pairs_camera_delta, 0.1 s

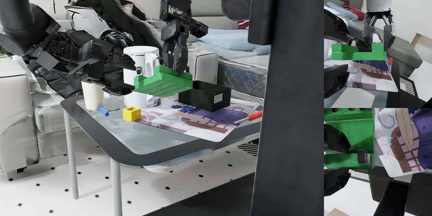R 35 -105 931, -4 97 -22, 57 -16 -80, 30. L -88 -92 926, 80 17 57, -5 97 -23, 51. Camera 387, 0 -94 -33

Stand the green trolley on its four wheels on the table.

R: position x=-4 y=-2 z=+6 rotation rx=-1.0 ry=-1.8 rz=+0.5 grip=-30 | L: position x=-1 y=+1 z=-1 rotation rx=-0.3 ry=-0.1 rz=+0.0 grip=+1
